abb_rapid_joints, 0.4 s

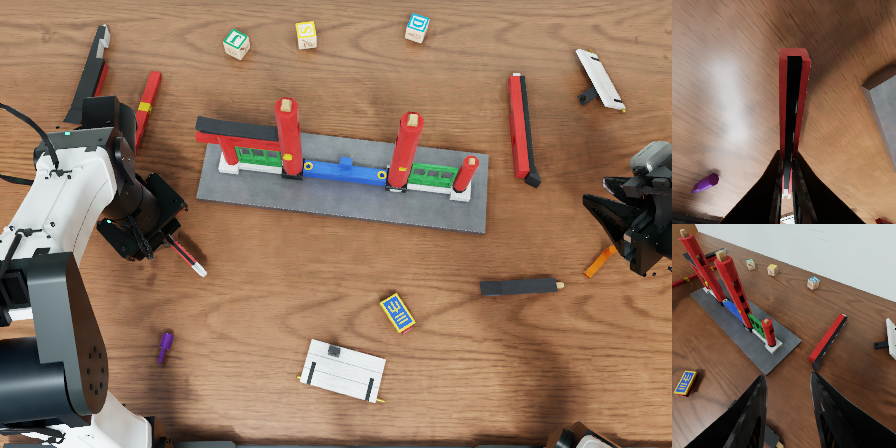R joints -32 74 54 -43 -57 -57, 308 -278 217, 66 56 -50, 65 -76 0, 34. L joints 5 103 66 -56 10 -39, 301 259 57, -2 -16 -99, 72 -69 10, 9. Camera 31 37 885, 33 -1 -94, 1 -100 1
T_ROB_R: MoveAbsJ [-32.0,73.6,54.1,-42.7,-56.8,-57.2], vmax, fine, tool0;
T_ROB_R: g_MoveTo 33.9;
T_ROB_L: MoveAbsJ [5.4,103.2,66.0,-55.5,9.8,-38.5], vmax, fine, tool0;
T_ROB_L: g_MoveTo 9.3;

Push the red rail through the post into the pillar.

T_ROB_R: g_MoveTo 35.2;
T_ROB_L: MoveAbsJ [-5.5,88.9,53.2,-43.7,4.1,-33.8], vmax, fine, tool0;
T_ROB_L: g_MoveTo 0.0;
